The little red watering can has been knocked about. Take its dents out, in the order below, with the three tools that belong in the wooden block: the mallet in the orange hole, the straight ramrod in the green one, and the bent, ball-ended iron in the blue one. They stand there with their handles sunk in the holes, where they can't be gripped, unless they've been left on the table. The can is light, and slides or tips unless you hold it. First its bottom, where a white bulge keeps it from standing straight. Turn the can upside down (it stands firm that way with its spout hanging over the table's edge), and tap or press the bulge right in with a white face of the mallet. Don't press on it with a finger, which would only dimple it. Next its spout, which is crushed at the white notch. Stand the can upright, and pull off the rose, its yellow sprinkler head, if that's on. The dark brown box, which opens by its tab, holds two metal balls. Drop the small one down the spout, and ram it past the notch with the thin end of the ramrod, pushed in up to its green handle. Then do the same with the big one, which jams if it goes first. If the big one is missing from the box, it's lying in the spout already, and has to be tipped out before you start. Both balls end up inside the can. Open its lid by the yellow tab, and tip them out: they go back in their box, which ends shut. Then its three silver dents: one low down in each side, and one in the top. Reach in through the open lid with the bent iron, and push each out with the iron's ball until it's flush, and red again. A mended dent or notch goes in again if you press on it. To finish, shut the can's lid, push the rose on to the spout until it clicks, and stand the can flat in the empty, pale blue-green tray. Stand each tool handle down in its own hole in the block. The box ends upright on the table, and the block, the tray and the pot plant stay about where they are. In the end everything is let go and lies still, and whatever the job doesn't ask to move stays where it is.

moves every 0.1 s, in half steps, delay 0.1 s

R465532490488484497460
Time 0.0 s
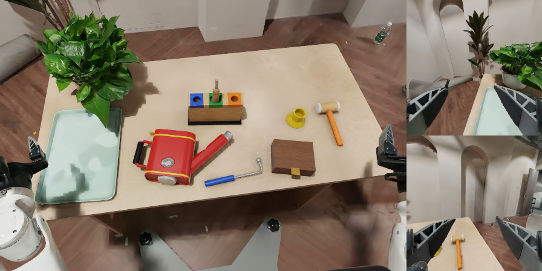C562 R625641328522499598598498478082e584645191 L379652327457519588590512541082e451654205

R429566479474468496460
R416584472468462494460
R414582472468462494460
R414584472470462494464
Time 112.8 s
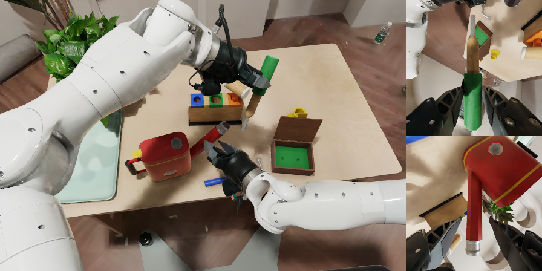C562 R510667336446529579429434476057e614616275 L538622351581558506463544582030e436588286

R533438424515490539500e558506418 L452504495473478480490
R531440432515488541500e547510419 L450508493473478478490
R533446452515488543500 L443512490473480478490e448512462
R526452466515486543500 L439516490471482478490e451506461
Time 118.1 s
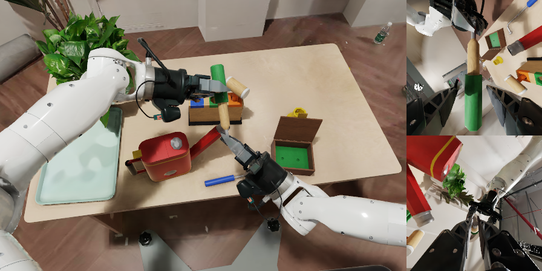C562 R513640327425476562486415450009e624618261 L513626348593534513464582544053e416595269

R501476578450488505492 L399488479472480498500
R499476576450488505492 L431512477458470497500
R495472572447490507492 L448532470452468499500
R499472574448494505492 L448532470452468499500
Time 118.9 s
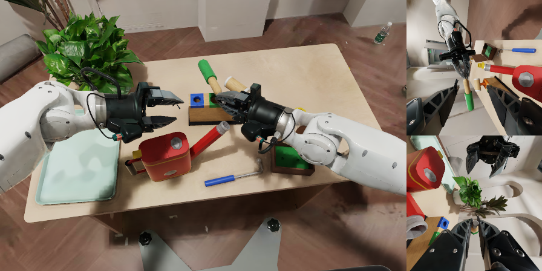C562 R511636355418524552495406535009e622609270 L484635338586543529467589468054e402590246

R494478558446506502492 L450530473456464491500
R494478558448508501492 L452530473456464491500
R494478554448510501492 L450530475459462489500
R495480552448512499492 L452528475461462487500
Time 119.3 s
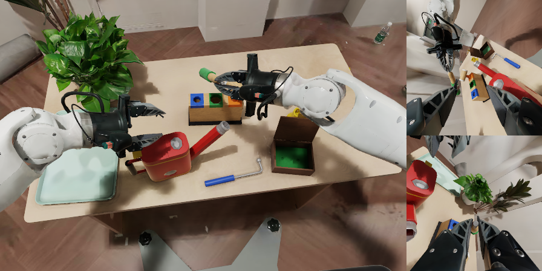C562 R511635364420541543498426567009e616607278 L476641334580547537483577438054e399589237

R495480548448514497492 L450532473459462485500
R493480548448518495492 L450534473459460485500
R493482544450520495492e428476553 L450534473461460485500
R491484540450522493492e420472551 L452532473463460484500
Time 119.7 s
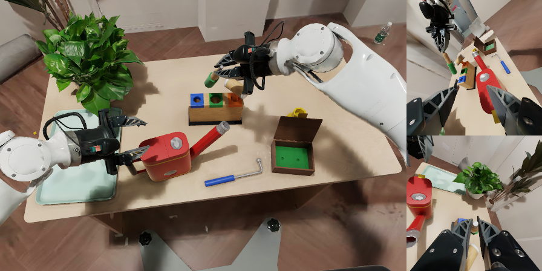C562 R511634372427560532505458591009e604602289 L465647329573551545512555417054e398589227

R492488536449524491493 L450532473463458482500
R492486536451526491492 L450532473463458480500
R492504528464520492492 L452532473465458480500
R493524522474516492493 L450532473467456480500
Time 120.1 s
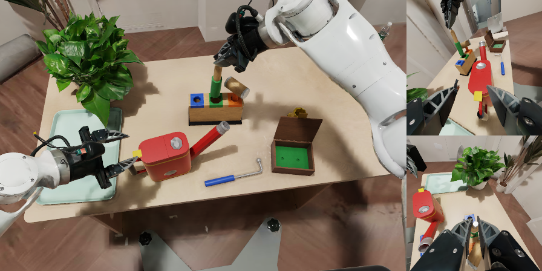C562 R511634379436574519520493598009e589596297 L455654324566554552544527415054e398588218

R497522510484508495492 L450532473467456478500
R498506504 L450534473467456478500
R500498502 L471520484483476487500
L492506493496494496500
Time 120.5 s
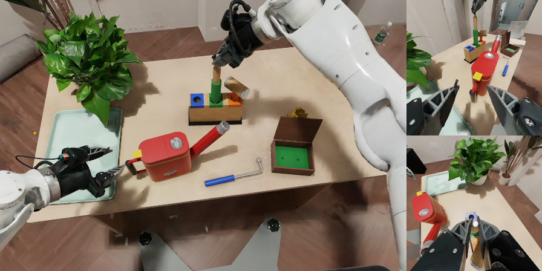C562 R510637381439578515525501597009e581593300 L446660319558557558570501429054e398587211

hold
hold
hold
R502504502504500500492
R504510504
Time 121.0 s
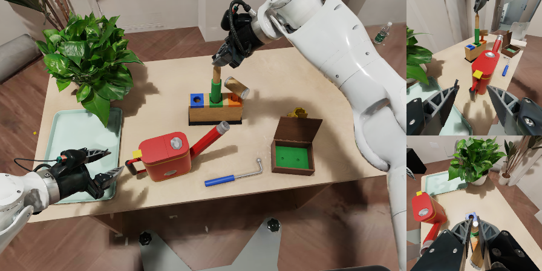C562 R510637381439578515525500597009e581593300 L445661319558557558571499430054e399587210

R504512500504500500493
R504512500
R502514498
R502512500
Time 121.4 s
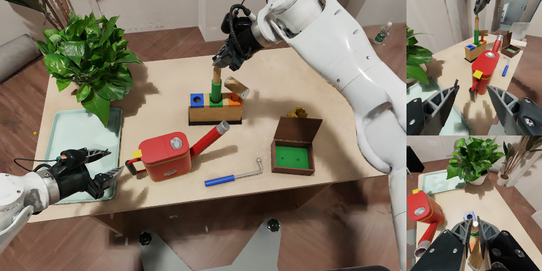C562 R510639381439577517525498597009e583595299 L445660319558557558571499430054e399587210

R500512500
R500514500
R502512500
R502512500
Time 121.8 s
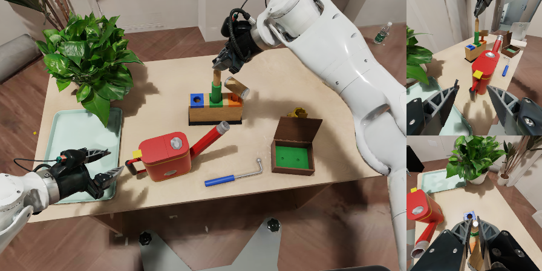C562 R510642381439577517525498597009e583596299 L445660319558557558571499430054e399587210

R500514500
R500512500
R502506500
hold
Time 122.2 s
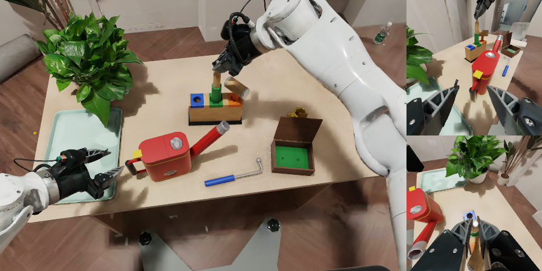C562 R510643381439577517525498597009e583597299 L445660319558557558571499430054e399587210

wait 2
R500526500
R500552500
R502562500
R500554498
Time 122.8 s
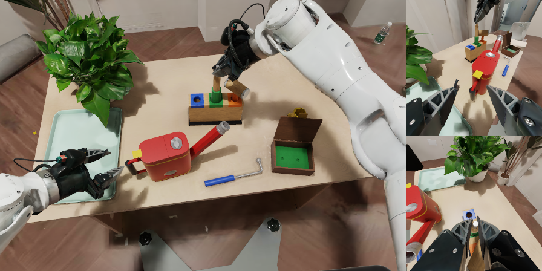C562 R511651381439577518525498597009e582600298 L445660319558557558571499430054e399587210

R500544498
R500526498
R500520498
R498520498
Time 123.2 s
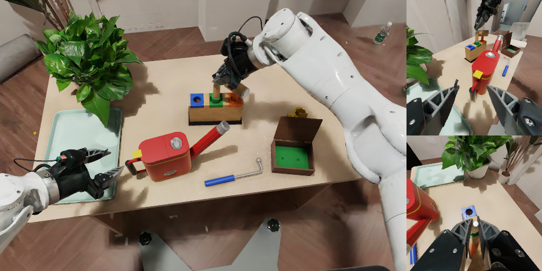C562 R511657381439577517525498597009e581603298 L445660319558557558571499430054e399587210

R498524498
R498520498
R500518498
R500516500
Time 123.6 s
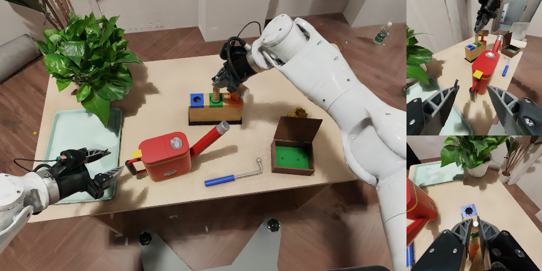C562 R511660381439577517525498597009e581604298 L445660319558557558571499430054e399587210

R500518500
R498514498
R498508498
R498506498
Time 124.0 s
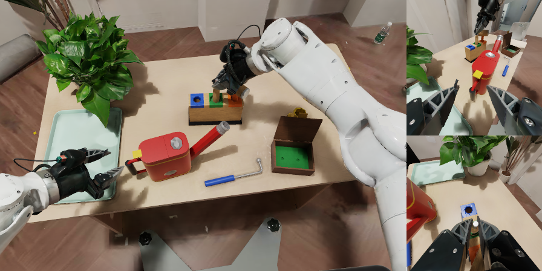C562 R511662381439577517525498597009e580605298 L445660319558557558571499430054e399587210

R500506498
R500506498
R500506498
R500506498
R500504498
R500504498
R500504498498500498523 L504508506500500500460
R500504498498500498523 L509516513500500500460
R500502500500500500517 L515522513500502500461
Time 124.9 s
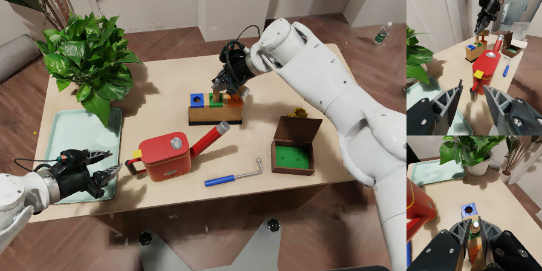C562 R510663381439578517525498597021e580605298 L445661319558557559572500430030e398587211

L515522513500502500480
R535460490 L515524513
R567420482 L519524513
R604434481502506502500 L527524512
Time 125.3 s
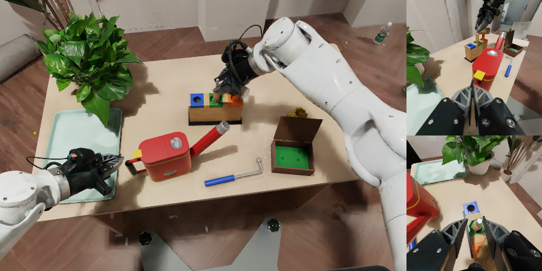C562 R516657378439578516524499597030e588605295 L449666323558557559571500430000e398589218

R618468476504510504500 L533524510
R630500469502512504500 L536518508
R633510467502512504500 L536510508
R631512465502512506500 L524504506
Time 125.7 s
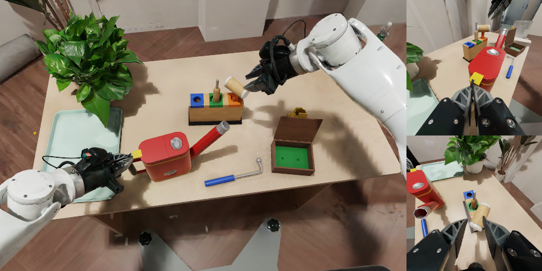C562 R537653374438575521530498595030e606604287 L454670325558557559571500430000e398589222

R629512464502512506500e577514425 L512502501
R631512467502512504500e567510424 L506476500
R629514464502512506500 L504450500
R629514464502512506500 L510428507
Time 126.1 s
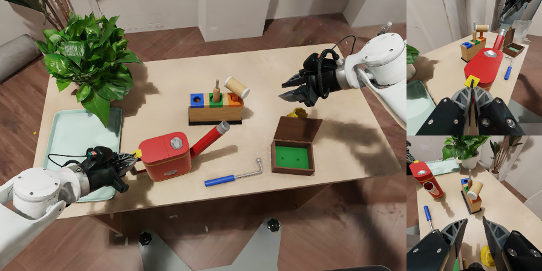C562 R562654367436572527537498593030e621605273 L456668324558558558571499430000e398589222

R631514463500514504500 L517426509
R629512462500514504500 L531428512
R631512465502512504500 L537432514
R633514465502512506500 L547442517
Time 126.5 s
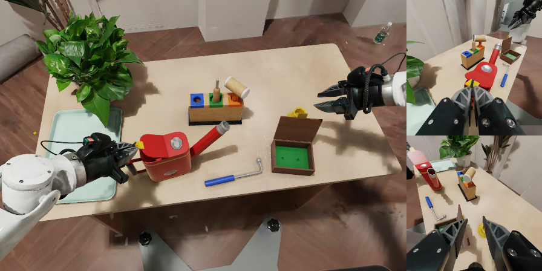C562 R587656360435568533544498590030e630602260 L460654326558558558571499430000e398588219

R633512465500514506500 L555450520
R633512465500514504500 L567464520
R631512467500512506500e505504480 L571474521
R580508479500508504500e501508492 L571490519
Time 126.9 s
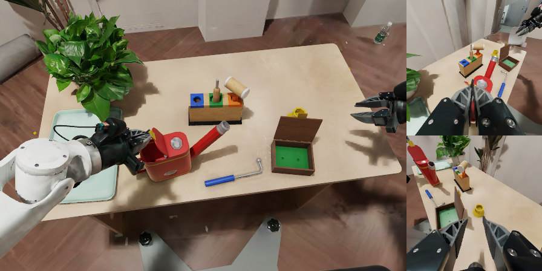C562 R612658353434565539551500586030e634600253 L470646330557557559572499431000e398588224

R526508496 L569498519
L553506512
L540508507e506516532
L509492491e498510494
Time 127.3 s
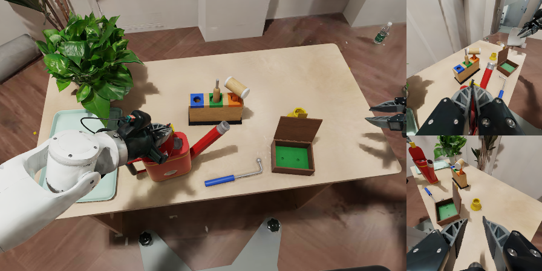C562 R619659351435564540553500585030e634601252 L482646333558557558571499430000e398589233

L484472477
L459504453508482501500
L452542435514466501500
L467590422516458497500
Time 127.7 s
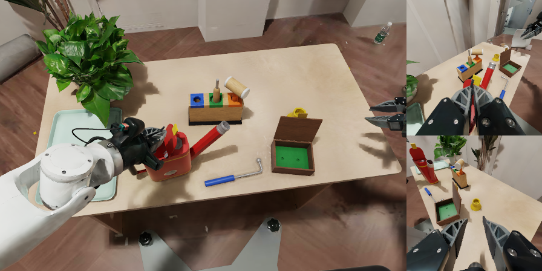C562 R619659351435564541553500585030e634601252 L477646328552554566578503437000e398590226

L478606434520452495500
L486614435518452493500
L488606441521452491500
L481600451523452491500
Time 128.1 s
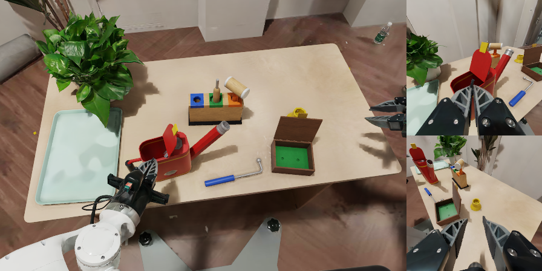C562 R619659351435564541553500585030e634601252 L469664317523537590595510471000e399596226

L481594457525454492500
L476582468529456492500e560638532
L470574476531456492500e564638476
L440544504531456492500
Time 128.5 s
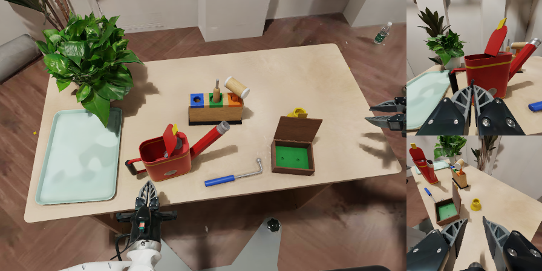C562 R619659351435564541553500585030e634601252 L463680310492516598600505507000e408619239

L420522527531460492500
L442504524520476497500
L479502509506490500500
hold
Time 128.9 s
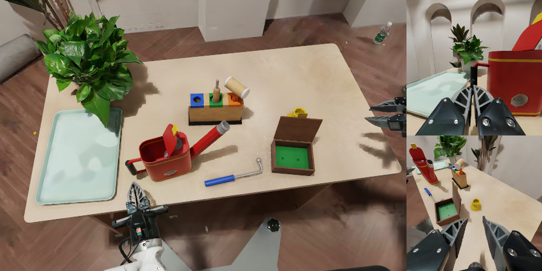C562 R619659351435564541553500585030e634601252 L452685312471501596596498529000e415633230

hold
hold
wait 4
L500500500500500500536
L500500500500500500536
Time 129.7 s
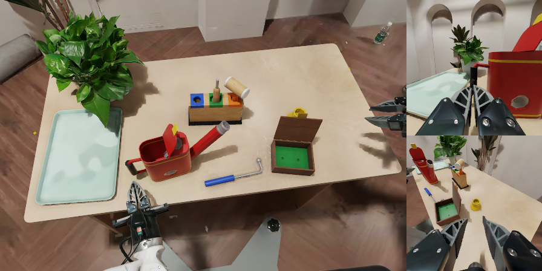C562 R619659351435564541553500585030e634601252 L452684312470500596596498530005e415634229

L500500500500500500525
L500500500500500500506
hold
hold
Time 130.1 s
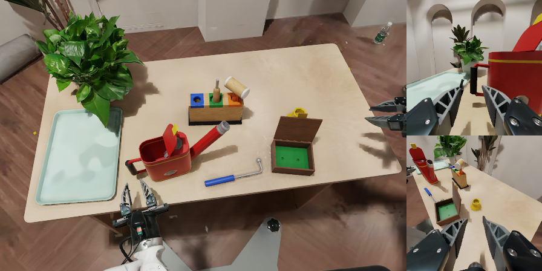C562 R619659351435564541553500585030e634601252 L452684312470500596596498530035e415634230

hold
L495500520
L489500539
L487494549
L489494541e507510482
L492496534e510516473
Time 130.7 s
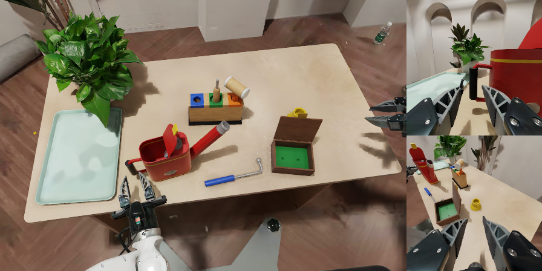C562 R619659351435564541553500585030e634601252 L451685319471500596596499529035e416634231

L487500515
L491498515
L495502516500500502500
L495498518e509510487
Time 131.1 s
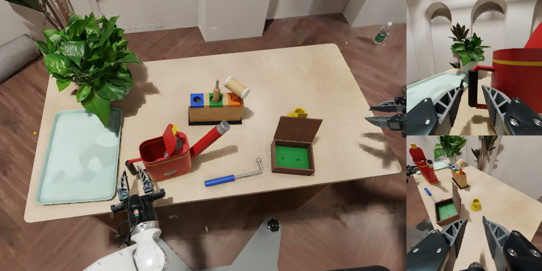C562 R619659351435564541553500585030e634601252 L449685323470500596596499530035e417635228

L497498518e509512483
L491500513
L493498516
L497498512
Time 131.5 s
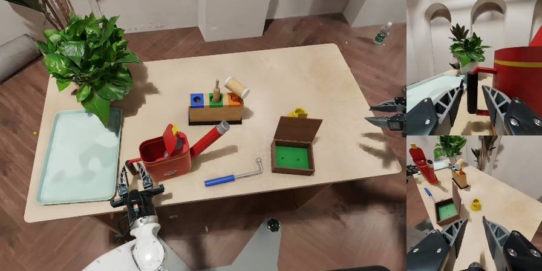C562 R619659351435564541553500585030e634601252 L448685326470500596596499530035e418637227

L499496510
L500498504e505506492
Le505506490
hold
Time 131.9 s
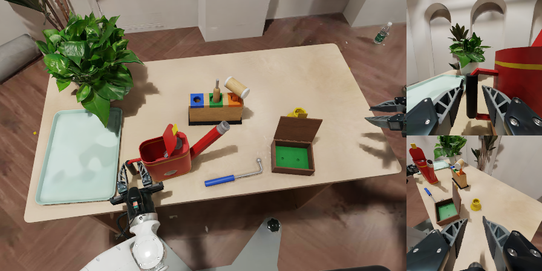C562 R619659351435564541553500585030e634601252 L448684327470500596596499530035e418637226

hold
hold
hold
hold
hold
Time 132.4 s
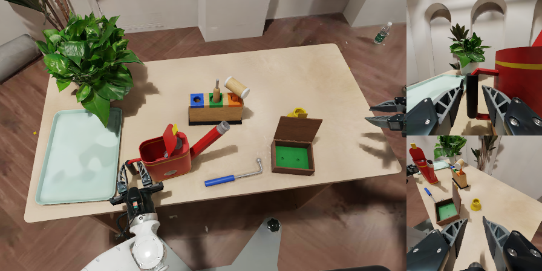C562 R619659351435564541553500585030e634601252 L448684328470499595595499530035e418637226

hold
hold
L500502500500500500465
L500502500500500500465
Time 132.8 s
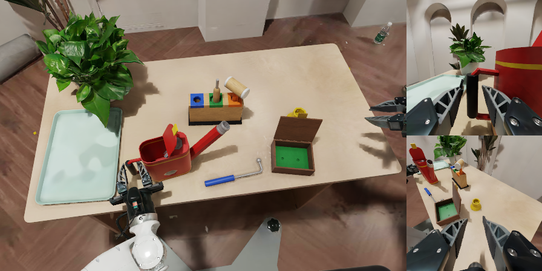C562 R619659351435564541553500585030e634601252 L448684327470500595595499530028e418637226

L500500500500500500480
L500500500500500500482
L500500500500500500482
L500500500500500500482
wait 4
L520478497496506496490
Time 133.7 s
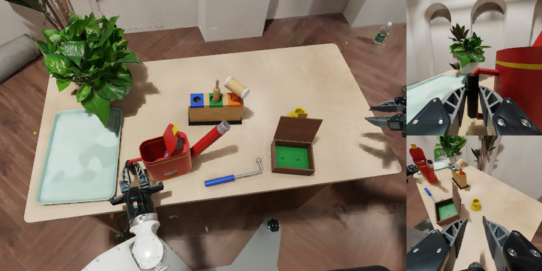C562 R619659351435564541553500585030e634601252 L448684327470500595595499530019e418637226

L542454495493512491490
L581446493491522483490
L607452491487530477490
L619456490484534475490
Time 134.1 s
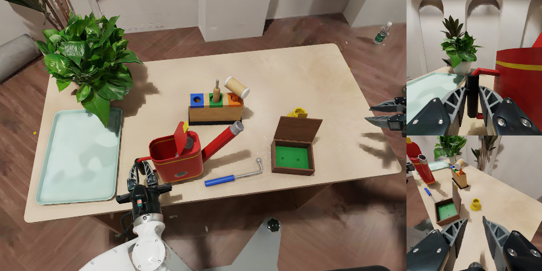C562 R619659351435564541553500585030e634601252 L459679326482510598598493519019e415634225

L615458490484532475490e495492492
L617464490484530475490e503504492
L613472489480528475490
L617476490480528475490
